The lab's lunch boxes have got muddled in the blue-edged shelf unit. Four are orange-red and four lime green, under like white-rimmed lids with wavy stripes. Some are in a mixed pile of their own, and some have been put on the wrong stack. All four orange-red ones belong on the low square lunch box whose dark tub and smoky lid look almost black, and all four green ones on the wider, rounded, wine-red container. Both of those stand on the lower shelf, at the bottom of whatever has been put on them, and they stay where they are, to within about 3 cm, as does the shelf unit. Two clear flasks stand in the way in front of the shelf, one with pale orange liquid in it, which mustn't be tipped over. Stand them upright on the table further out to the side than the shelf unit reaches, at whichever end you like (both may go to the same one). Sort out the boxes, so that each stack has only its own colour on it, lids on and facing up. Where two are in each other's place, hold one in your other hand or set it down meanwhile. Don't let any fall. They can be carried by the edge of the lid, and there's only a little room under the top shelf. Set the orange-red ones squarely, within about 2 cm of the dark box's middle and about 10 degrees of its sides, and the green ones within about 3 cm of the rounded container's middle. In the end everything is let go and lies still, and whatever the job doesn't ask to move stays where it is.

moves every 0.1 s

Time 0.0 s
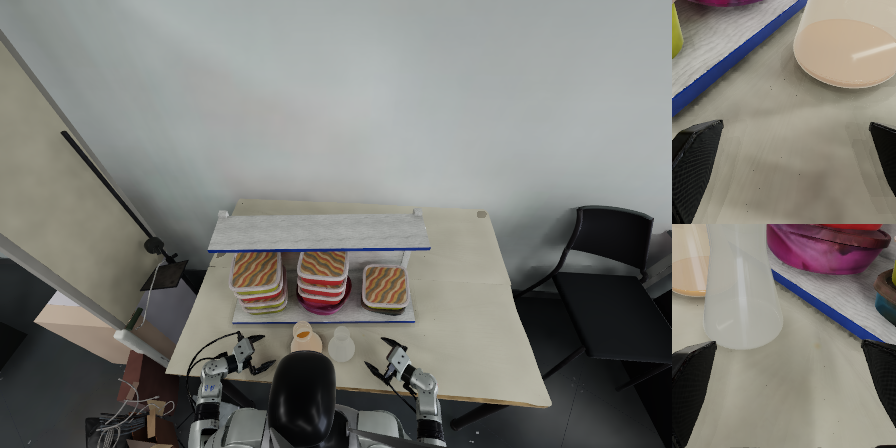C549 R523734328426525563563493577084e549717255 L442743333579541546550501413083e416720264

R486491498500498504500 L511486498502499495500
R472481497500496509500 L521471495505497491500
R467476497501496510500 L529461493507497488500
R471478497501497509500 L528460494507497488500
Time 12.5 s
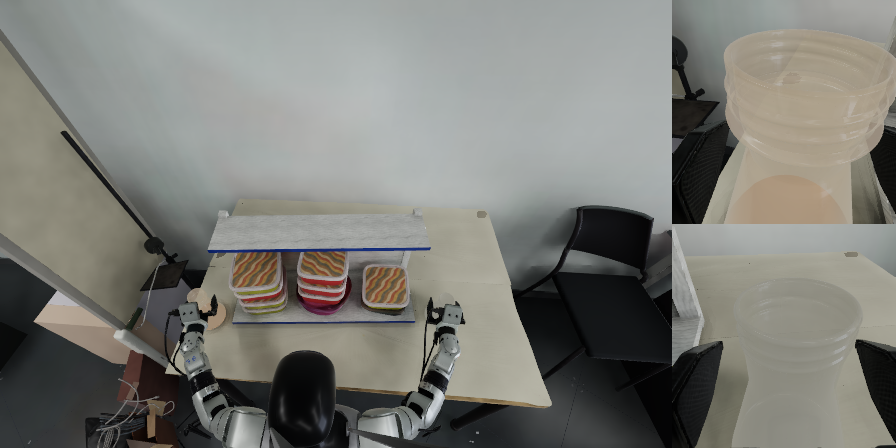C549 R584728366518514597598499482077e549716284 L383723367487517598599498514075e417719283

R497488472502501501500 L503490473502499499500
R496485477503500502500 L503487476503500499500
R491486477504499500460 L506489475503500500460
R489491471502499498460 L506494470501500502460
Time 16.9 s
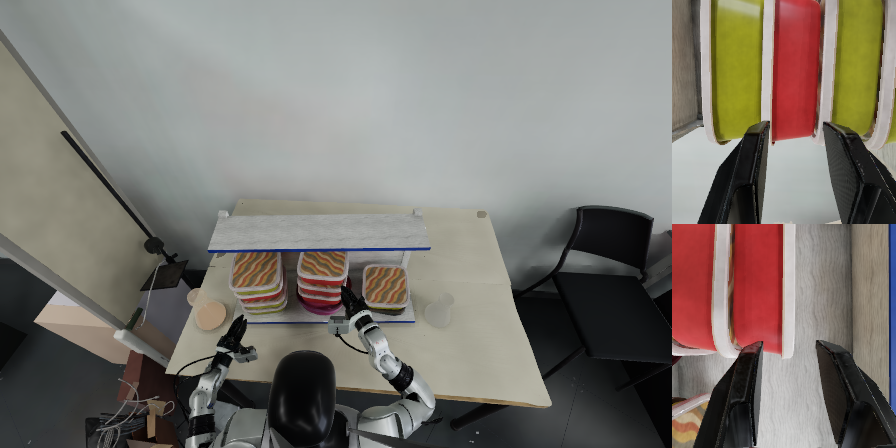C549 R499692357451509587502401511030e548713292 L425715346528500596500600500030e417719257

R503499502 L496502499
R503499502 L496502499
R502499502 L497502499
R502499502 L497501500
R502499502 L498500500
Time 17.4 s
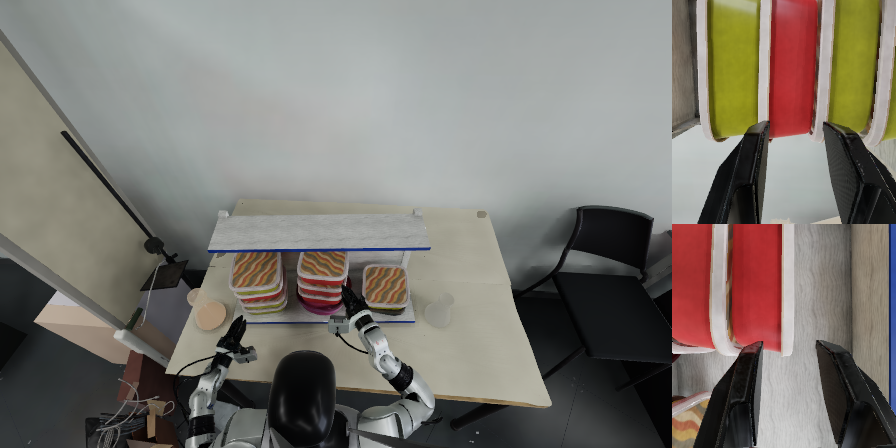C549 R500692357452508587502401511030e548713292 L425716346527501596500600499030e417719257

hold
hold
hold
hold
R495501509
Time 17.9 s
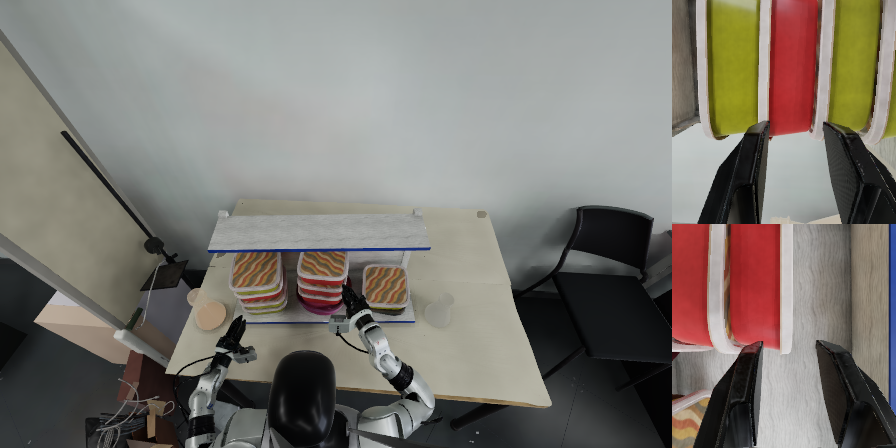C549 R500692358453508588503401511030e548713292 L424716346527501596500600499030e417719257

R490503519
R486504524
R486505524499499499500
R490504518
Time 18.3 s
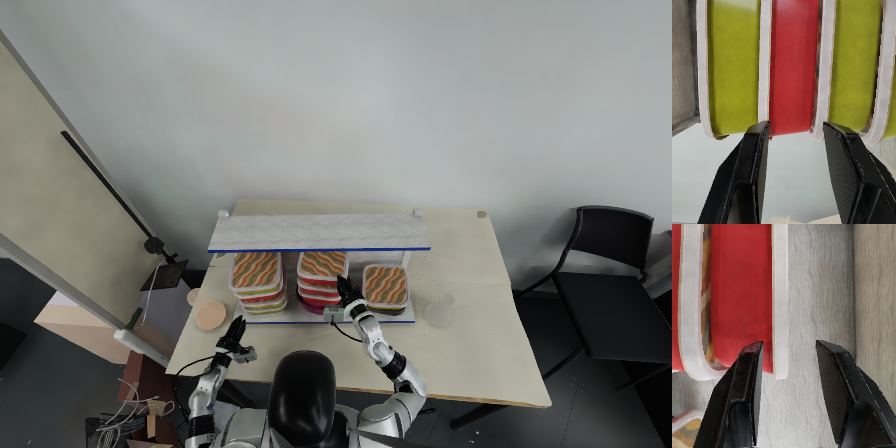C549 R496692366452507588503401510030e544712298 L424715346527500596501600499030e417719257

R494505513
R496504505500500500471
R497502502500499500471
R497500500500499500485
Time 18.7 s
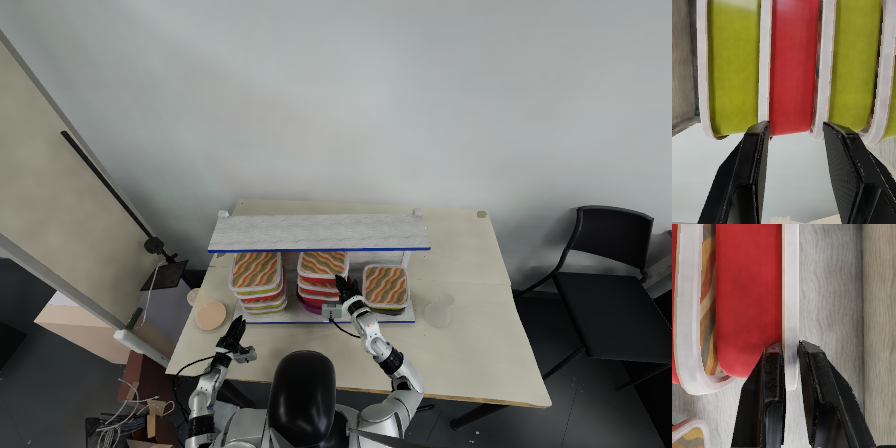C549 R495693368452508588503401511009e543711300 L424715346527500596501600499030e417719257

R498499500501499500492
R499499500500500500492
R499499500500500500492
R499491499
R499482498501499499492
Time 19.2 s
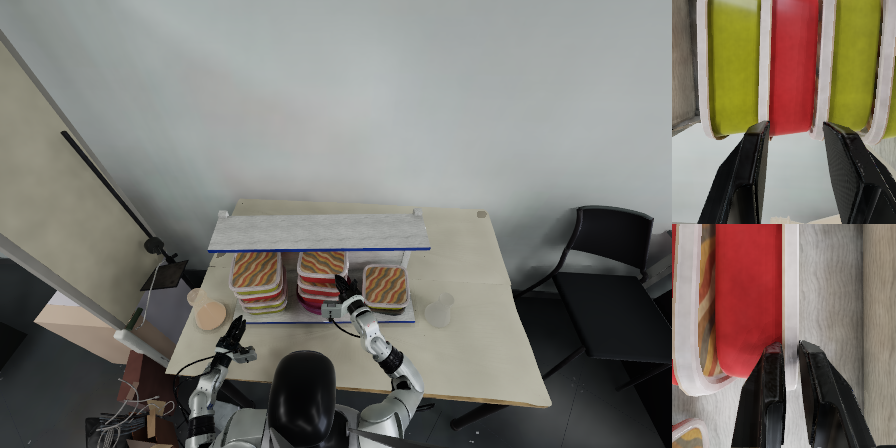C549 R495692368452510587502401512009e543711300 L424715346527500596501600499030e417719257

R500475497501499498492
R502470496
R503478497
R502489498
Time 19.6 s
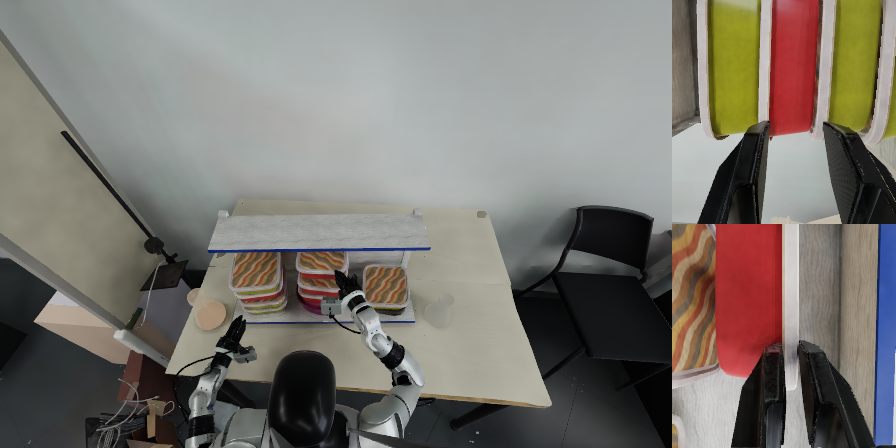C549 R495686367452510587499401511009e543707303 L424715346527500596501600499030e417719257

R502495499
R501495499
R501495500
R501495500
R501496500
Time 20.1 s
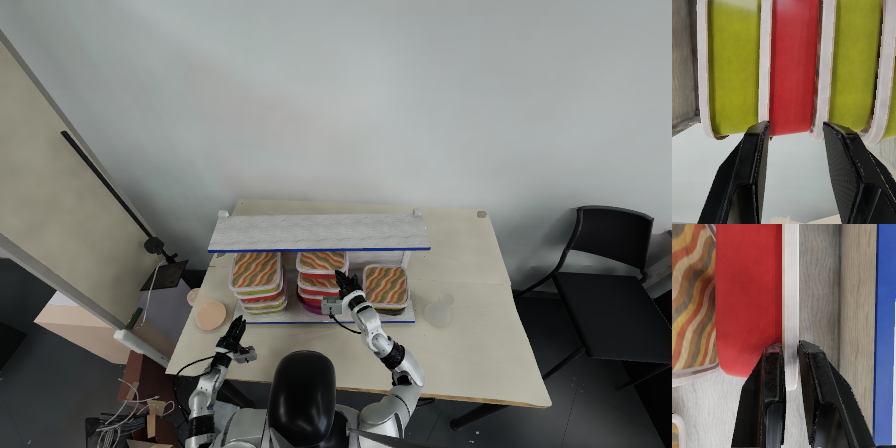C549 R495685367452510587500401511009e543707303 L424715346527500596501600499030e417719257

R501496500
R500497500
R500498500
hold
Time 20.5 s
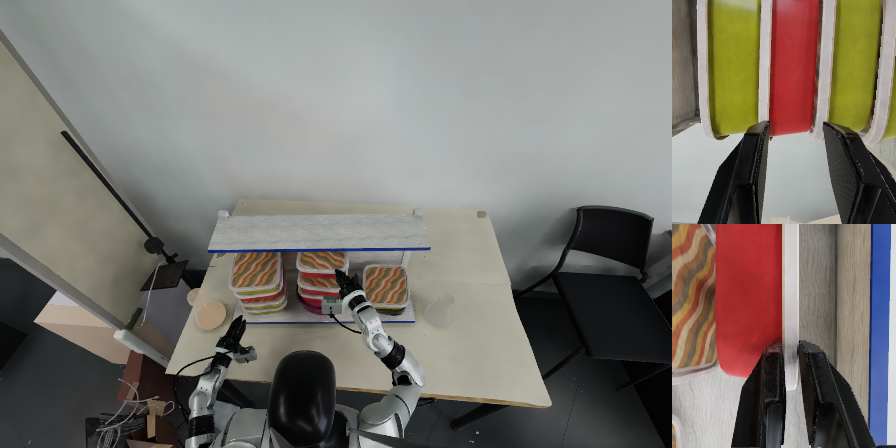C549 R495684367452509587500401511009e543707303 L424715346527500596501600499030e417719257

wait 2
R514500494500503499492 L513495501499505499500
R528499488500506499492 L527490503498510498500
R526499488500506500492 L527490503498510498500
R527498488500506500492 L531491503497511498500
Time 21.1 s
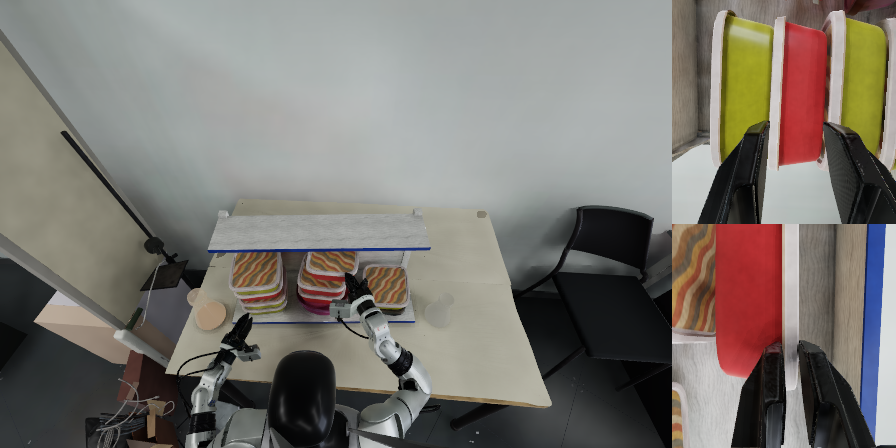C549 R502684364457509590500401510009e547707299 L430713347534501594502600498030e417719259

R530499486500507500492 L535491504496511498500
R538501485499509499492 L541489505496513498500
R536498484500508499492 L543491504496514498500
R536499484499507498492 L543494504496514499500
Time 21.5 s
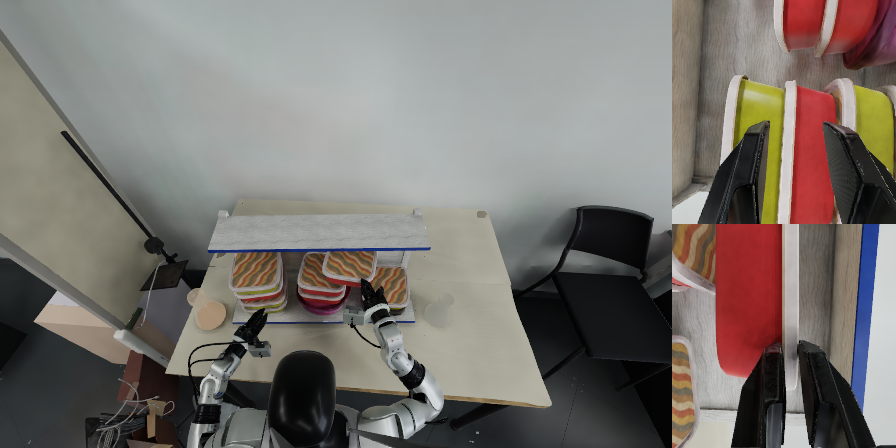C549 R514684359465509593500401510009e552708292 L443709348547504588503600494030e415719263

R536499484499507498492 L545495503496514499500
R525499489500505499492 L532498502497510499500
R525499489500505499492 L532500502497509500500
R528501487499506498492 L535501503498510500500
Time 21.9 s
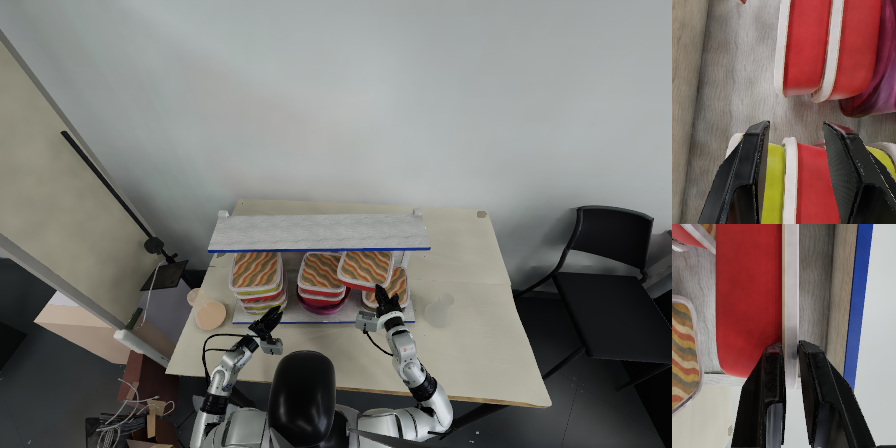C549 R525684354473510596499401511009e556708283 L456707349559506580504599490030e416720270

R536503485499507498492 L543500504499512500500
R525500489499505498492 L532503503499508501500
R526500490499505499492 L531507504499507502500
R530502489498506499492 L534508505500507501500
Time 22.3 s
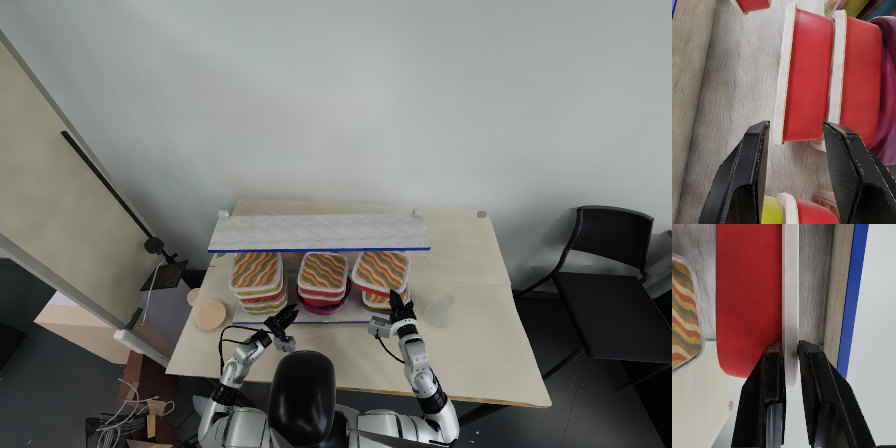C549 R535684350480511597498401511009e558708275 L468706350568505573504599489030e418722277

R537508487497508499492 L542507506501510501500
R528505491498506500492 L531508504501507501500
R528503493498506500492 L531510503501506502500
R532504494498506499493 L535510503503506501500
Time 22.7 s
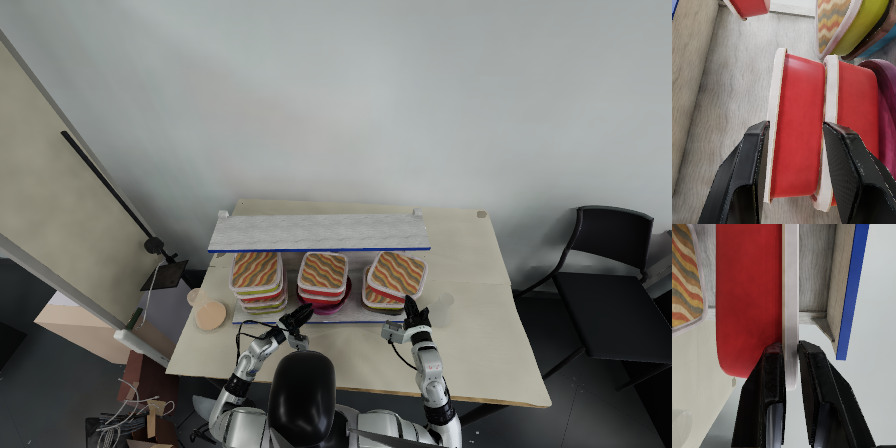C549 R543684346487511598499401511009e558709269 L478708351573505568503599490030e422724283

R540507493497508500492 L543509504504508501500
R530506494497506500493 L532509502503506502500
R529504496498506500492 L531511502503506502500
R532504498498506499492 L535513502504506501500
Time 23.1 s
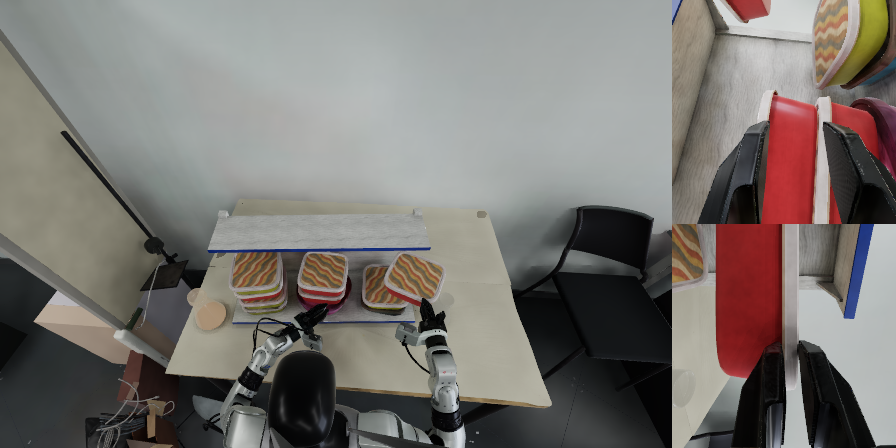C549 R556684344496512599499401512009e558709265 L491711353578502562503600493030e429725288

R540505498498508499492 L542513503506507500500
R530504498498506499492 L533512501505505501500
R530503499498506499492 L532514500505505502500
R531503499498506498492 L534514500506505501500
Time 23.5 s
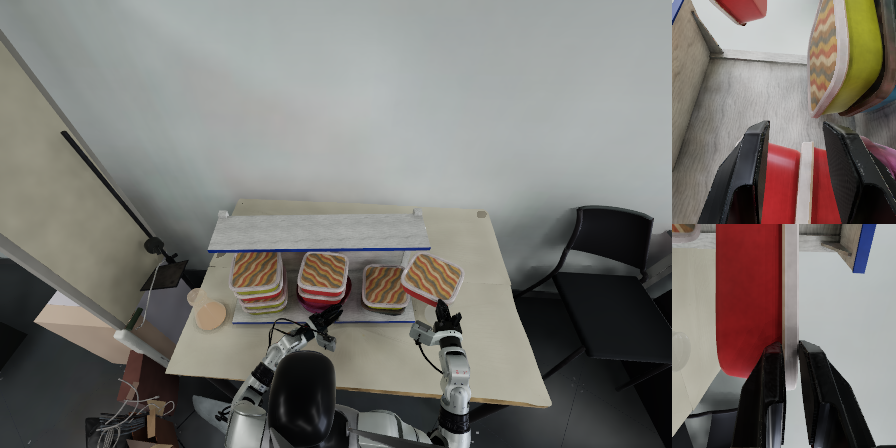C549 R567684344504512599499401512009e558708264 L502715354581498558504600498030e435726292

R535503499498507498492 L537514501506505501500
R531504498498507498492 L533513500506505501500
R520503499498505499492 L521509499504503502500
R516503499498504499492 L516509499503502502500
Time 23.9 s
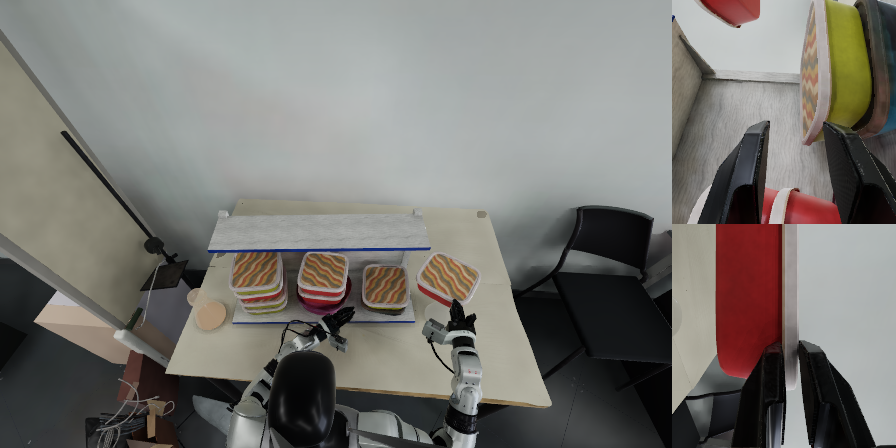C549 R575684344510512599500401512009e559706264 L510720354583496555504600501030e440726295

R515502499499503499492 L514508500503502502500
R516502499499503499492 L514509501503502502500
R514502499499503499492 L513507500503502501500
R511501500499503499492 L512506499503502501500
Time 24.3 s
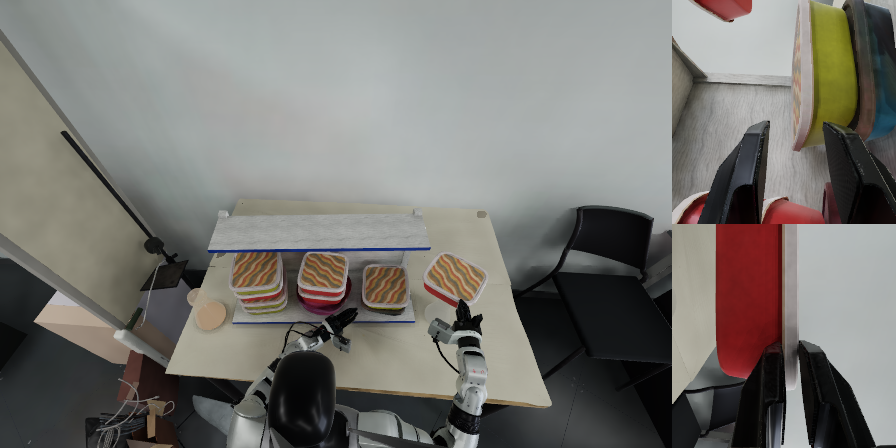C549 R579684343513512598500401512009e560705264 L513724355583496555504600502030e443726296

R510501500 L512504499503502501500
R510501500499502499492 L511504499503502501500
R510502499 L511504499503502501500
R509501499499502499492 L511503499503502501500
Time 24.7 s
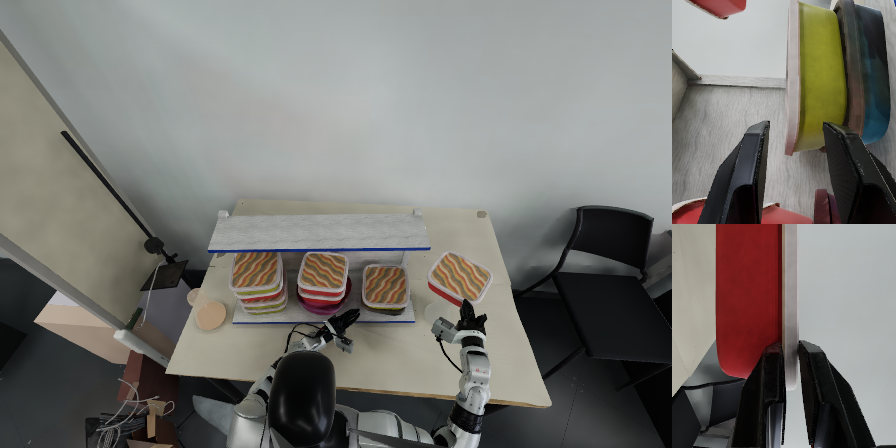C549 R582684344515511598501401511009e560705265 L515726356583496555504600502030e444726297

R506501499 L509500498503502501500
R503501500 L507498498503502501500
R502502500 L506496497503502501500
R502502500 L506496497502502501500
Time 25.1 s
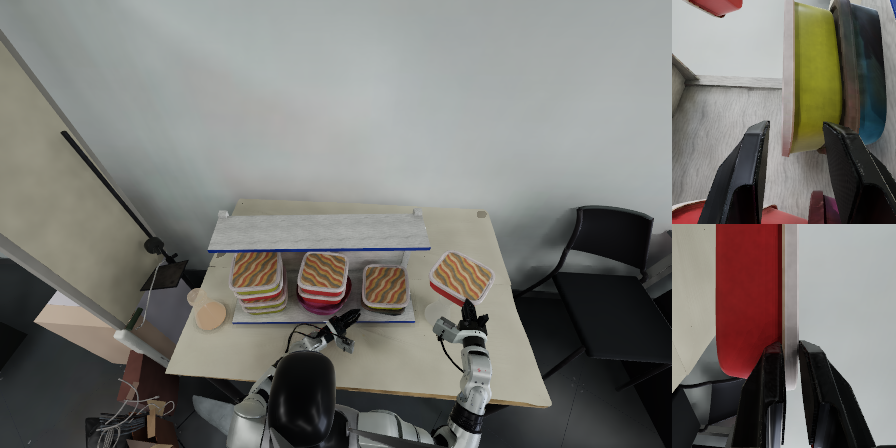C549 R583684344515510598501401510009e560704265 L515727356583496555503600503030e445726297

R502502499 L507495497502502501500
R501502499 L507496497503502501500
R501502499 L505496497502502501500
L503497498
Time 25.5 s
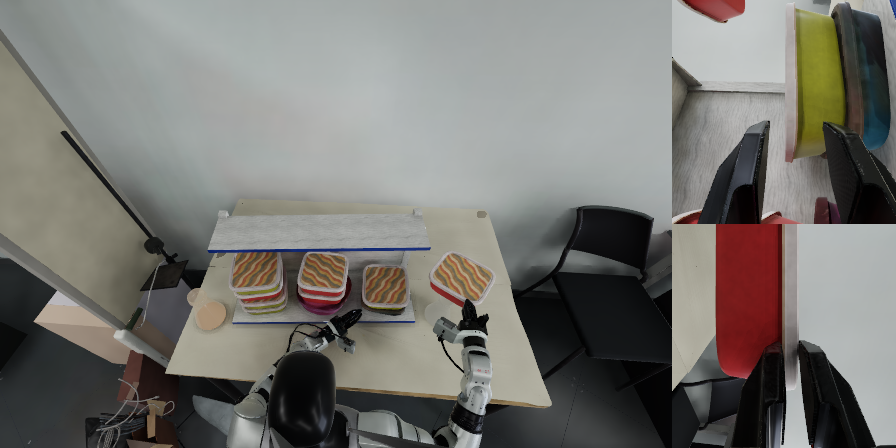C549 R583684343516511598500401511009e560704265 L516726355584496554503600504030e445725297

L502498499
hold
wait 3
L510500508500499499500
L520500516
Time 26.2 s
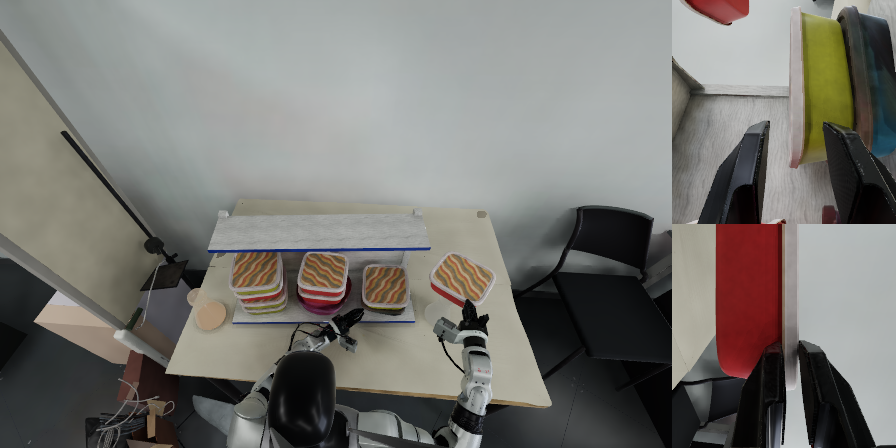C549 R583684343516512598500401512009e560704265 L518725355584495554503600505030e446725298

L524501519
L519506518
L512506513499498500500
L505506511
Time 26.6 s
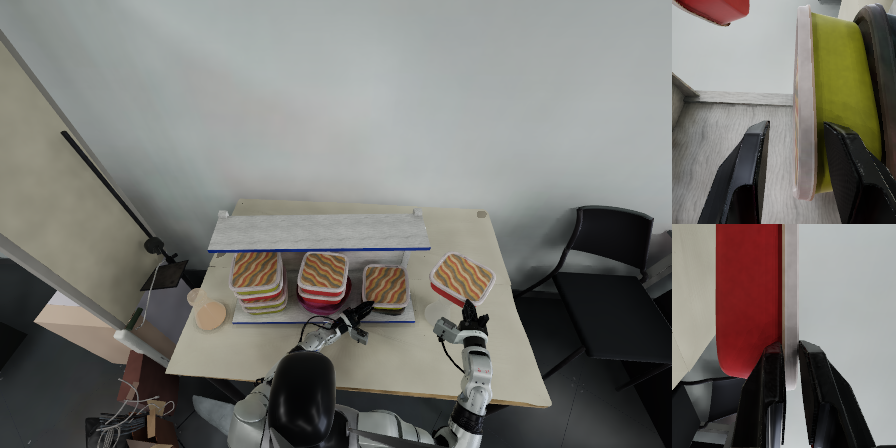C549 R583684343516512598500401512009e560704265 L527724361584493554505600505030e455720304

L500506506499499501470
L498503504499499501470
L498501502500500500484
L498501502500499500492
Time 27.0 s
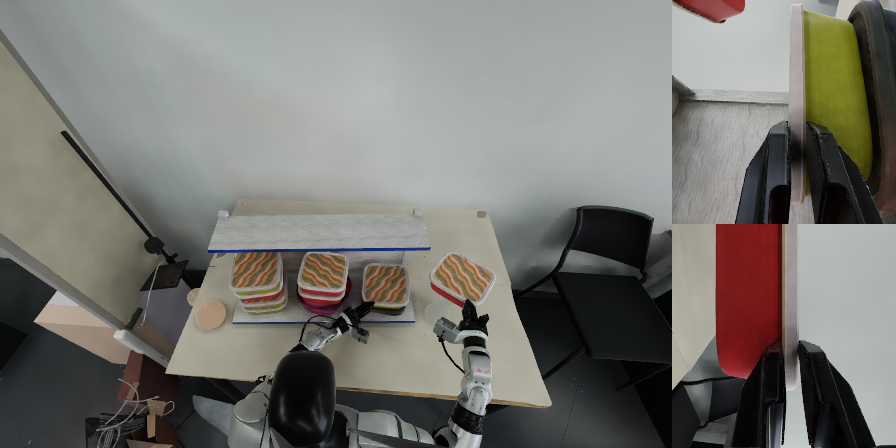C549 R583684343516512598500401512009e560704265 L527725362584494555504600505009e457719305

L498501502500499500492
L499501501500499500492
L498489501
L498478502499499499492
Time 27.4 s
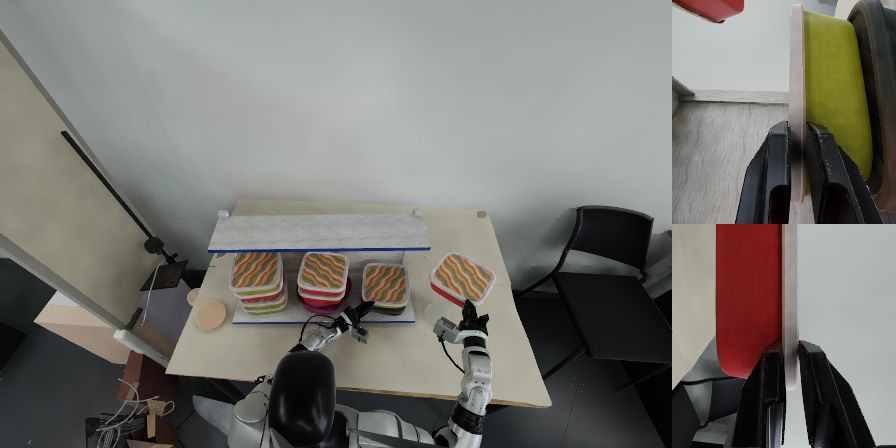C549 R583684343516512598500401512009e560704265 L527724362584495555503600505009e456719305

L498460501498499499492
L498447500
L498435499499500498492
L498436499
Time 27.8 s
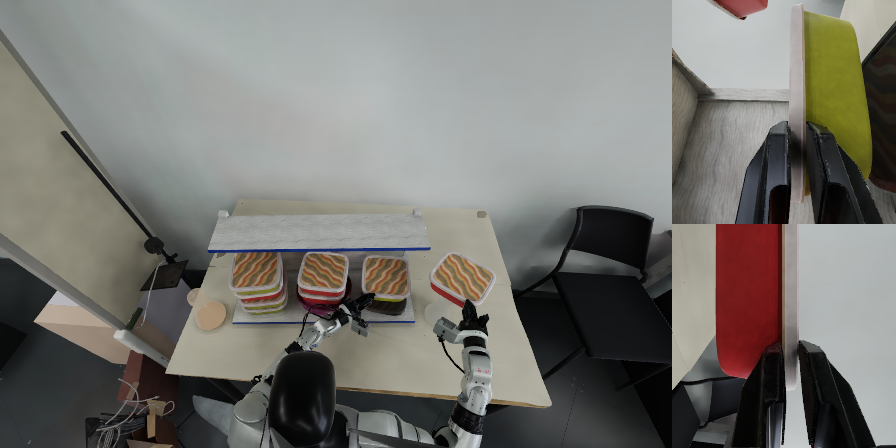C549 R583684343516512598500401512009e560704265 L526709363583499555500600502009e454718306

L498436498499500499492
L498438498
L499447497499500499492
L501455497499501499492
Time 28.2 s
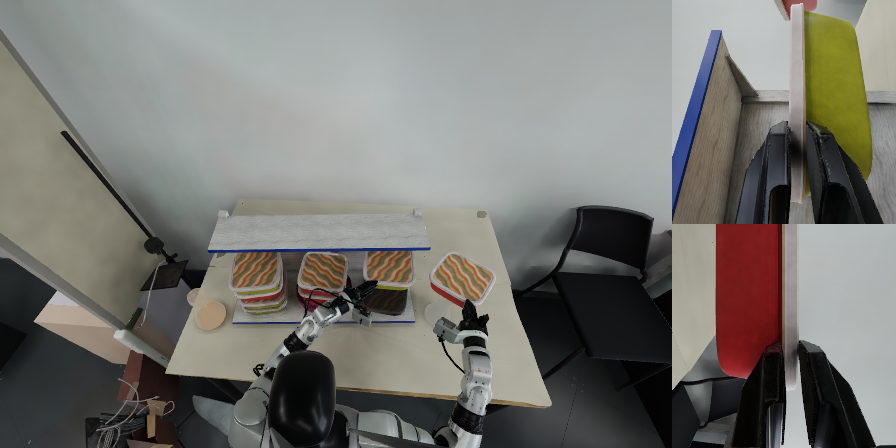C549 R583684343516512598500401512009e560704265 L526692362583501556498600502009e455713310

L501472497
L500485499
L499493500
L499493500
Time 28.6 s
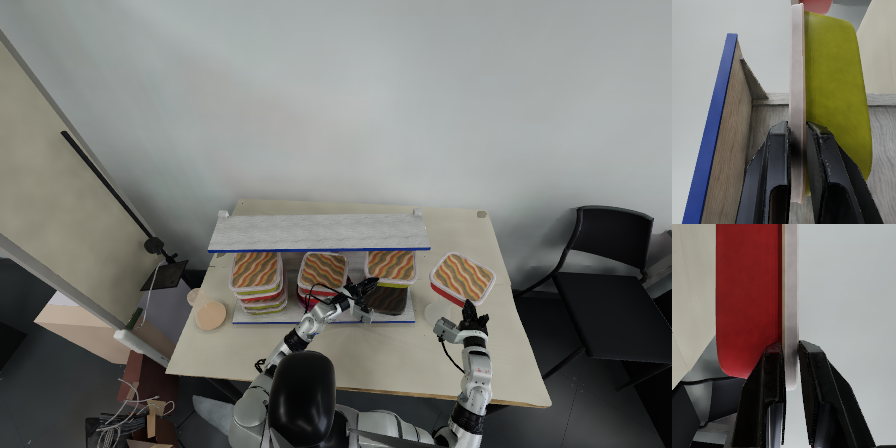C549 R583684343516512598500401512009e560704265 L527687362584502555497600500009e456711312

L499493500
L499493500
L499494499
L500496499
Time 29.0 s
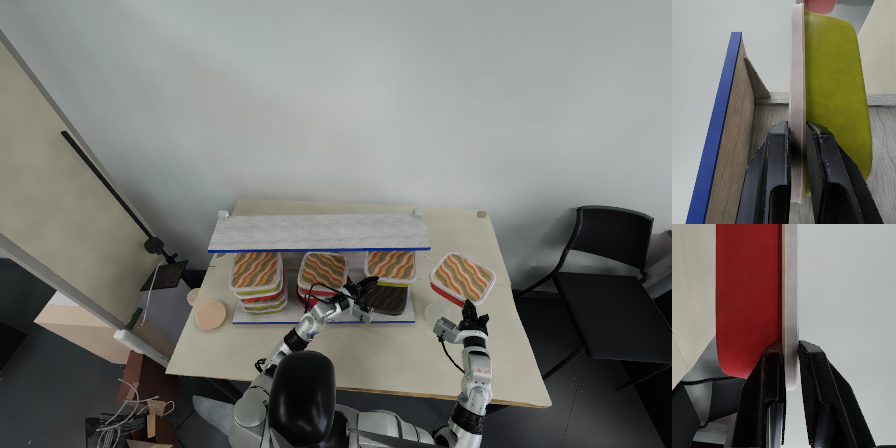C549 R583684343516512598500401512009e560704265 L526685362584501555499600500009e456711312

L500497499
hold
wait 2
L485498499
L470496498500499500492
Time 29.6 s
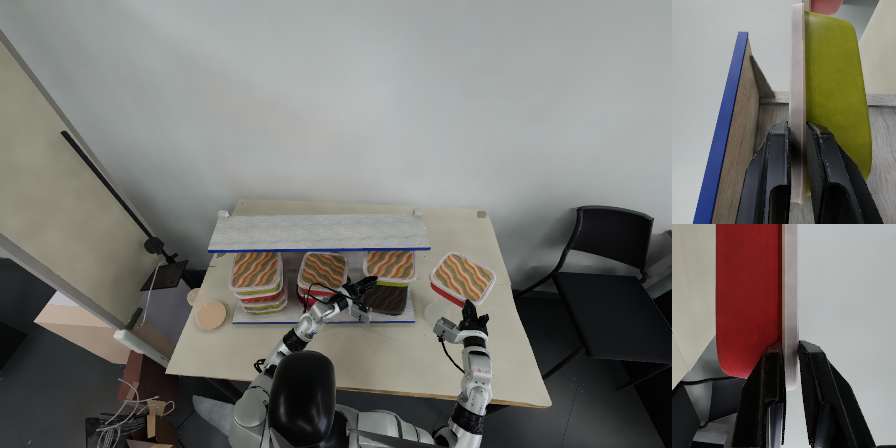C549 R583684343516512598500401512009e560704265 L526684361584500555500600501009e455711312

L469495498
R492504504501496500492 L469495497499498500492
R485508507502493500493 L466496498
R479512509503490500492 L459497498499498500492
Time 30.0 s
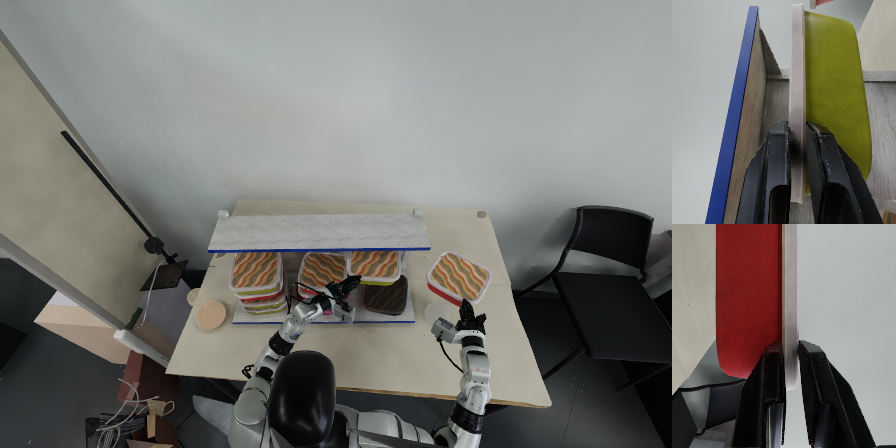C549 R581685344512510599499401511009e560705265 L512682361582500557500600500009e447713311

R483510507502492501492 L470498500
R481509508503491501492 L471497498499499500492
R478510509504490501492 L467498499499498501492
R473514511504488501492 L458499501499497501492
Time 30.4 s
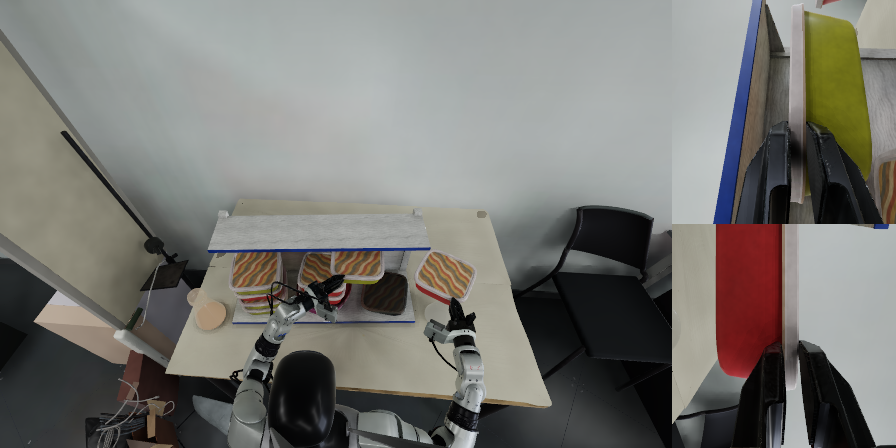C549 R574689347501507600498400507009e559707265 L500681361581500559500600500009e440714309

R480510508503491501492 L471499500
R479510508503491501492 L471498499499498500492
R477511509504490501492 L466499499
R472514511504488501492 L457498501499496501492
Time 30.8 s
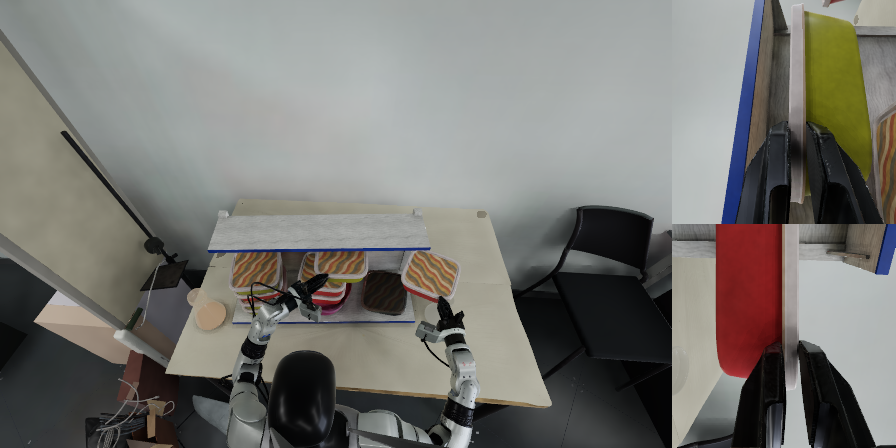C549 R568692350490503599498400503009e558709267 L489680361579501561499600500009e433714307

R479510508503491501492 L470499500
R478511508503491501492 L470498499499495500492
R475512509504489501492 L465499499498493500492
R470515511504487501492 L456499499498490501492
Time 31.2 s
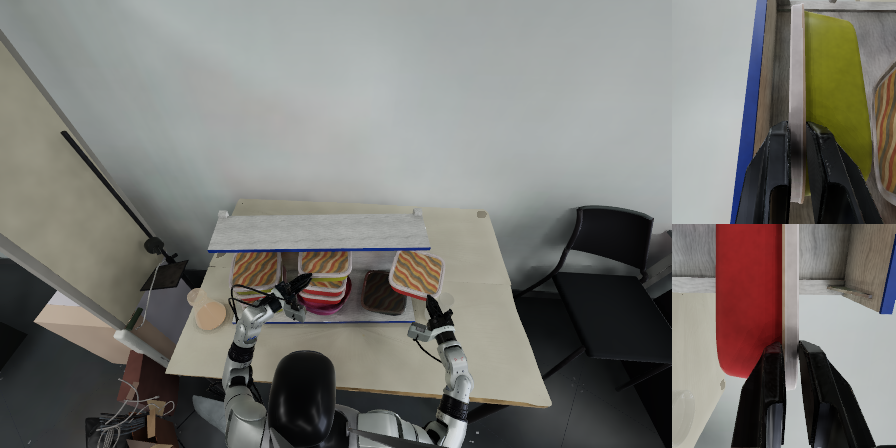C549 R560696353479499598498400499009e557711269 L477678361575501566499600500009e427714303

R478511508503490501493 L469499500498493500492
R476517508502491501492 L469500499499491500492
R473522510503490500493 L464502500498488500492
R468527511503488499492 L457503500498485501492
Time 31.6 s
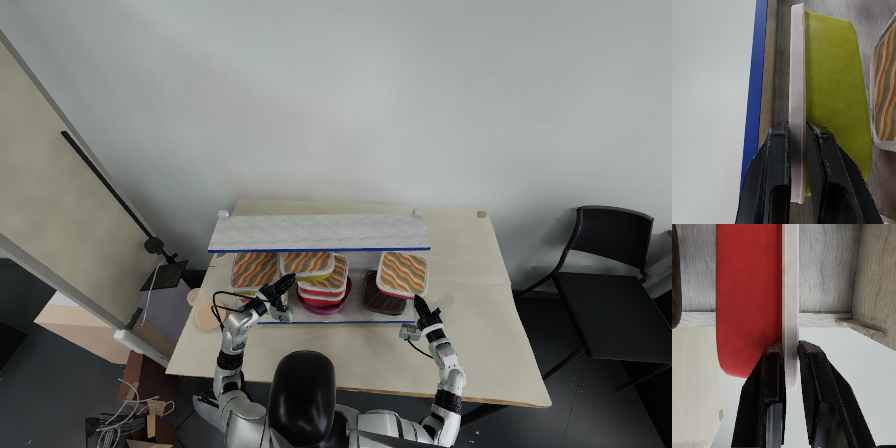C549 R554701356470497595498400496009e555713272 L468678360569501572499600500009e423714300

R472533510502489498492 L457502500498484501492
R477537509502491498492 L457503499498485501492
R480540508501493498492 L455503499498484501492
R484536506500495499492 L454504499499484501492
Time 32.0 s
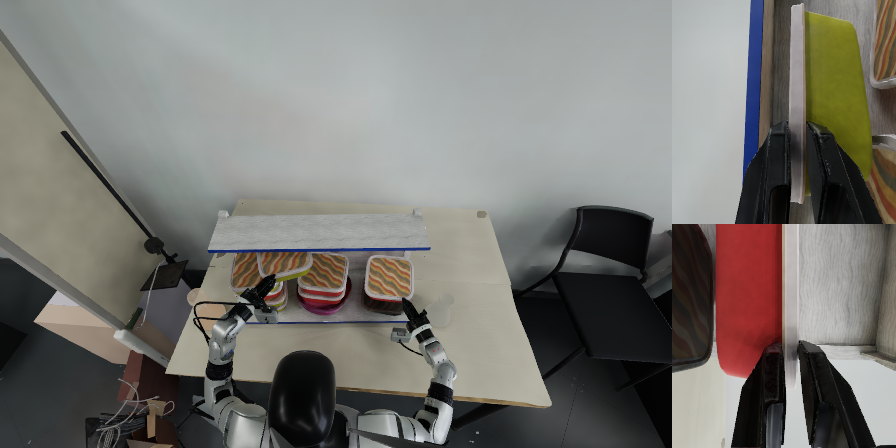C549 R547714360460496592495400493009e553715276 L452678360554502584499600498009e418715293

R488530503500496500492 L456503499499485501492
R491523502501497500492 L460503500499486502492
R492516502 L469502500499489502492e497501493
R495509502 L474503500499491501492e498501494
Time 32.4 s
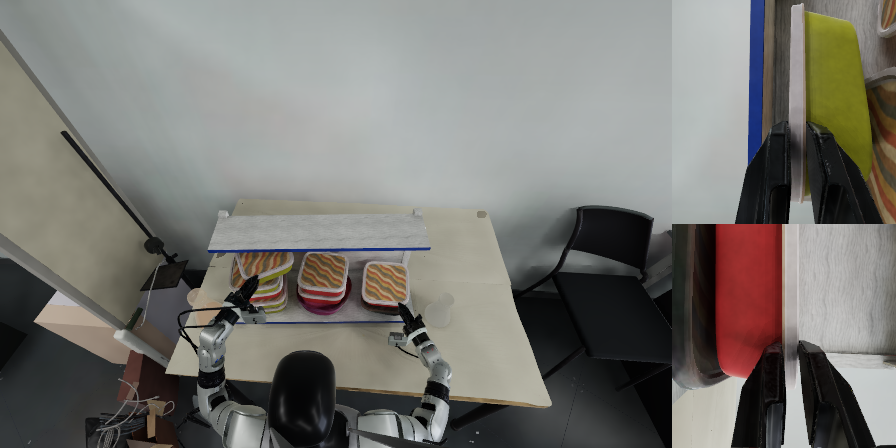C549 R546722360459497591493400494009e552716277 L442677359543501590499600499009e416715290

R497504501500499501492 L477504500498492501492
R498502500 L479505501498493501492
R498500500500499500492 L481505502498494501492
R498500500 L483505502498495501492
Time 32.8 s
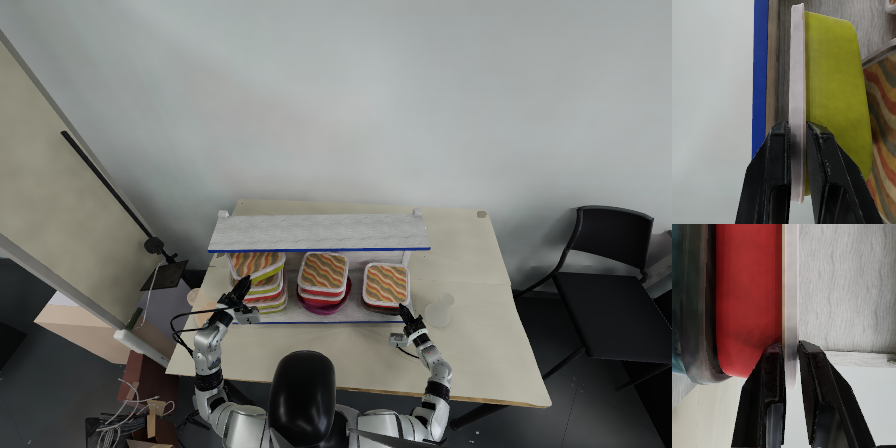C549 R546724360459498591493400494009e552716278 L436677359538500593500600500009e416716288

R498501500 L485505501498495501492
R498502500500500500492 L485505501498496501492
R498502500 L486505501498496501492
R497502501 L487505501498496501492
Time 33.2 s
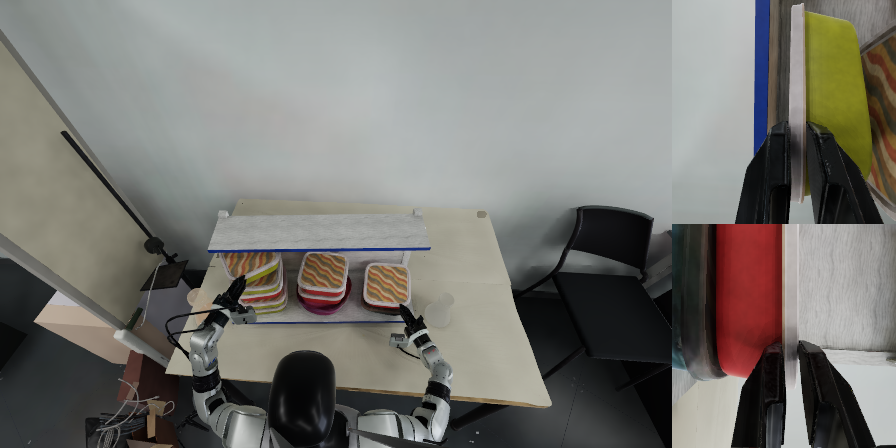C549 R547724360459498591493400494009e552716278 L433676359534499594500600501009e415715288

R497502501 L491505501498497501492
R497503501 L493505502498498501492
R497503501 L495506502498498501492
R497503501 L495506502498498501492
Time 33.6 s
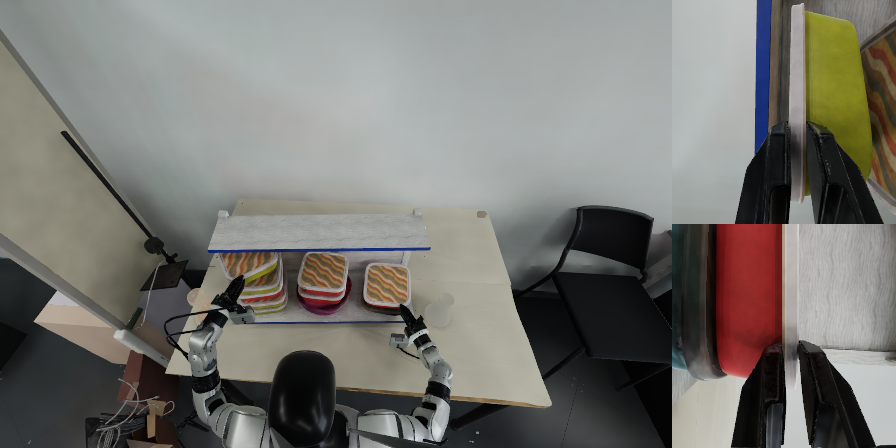C549 R547724360459497591493400494009e552716278 L432676359534499594501600501009e415715287

R497502501 L495506502498498502492
R497502500 L495506502497498502492
R498502500 L496505501
R498501500 L497503501
